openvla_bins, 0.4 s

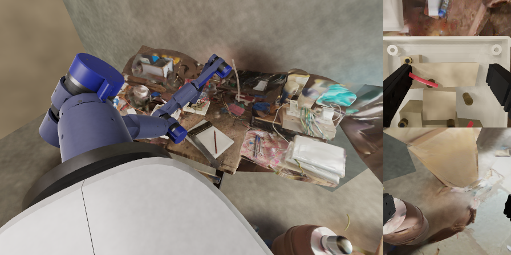R 742 568 448, 69 8 72, 53 63 -57, 82. L 1 -146 1021, -33 53 78, 32 -72 62, 58. Base. Head 60 49. Camera 723, 0 -66 -75

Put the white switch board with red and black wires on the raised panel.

128 128 128 128 128 128 255 104 127 100 130 129 129 56 128 128 127 128 128
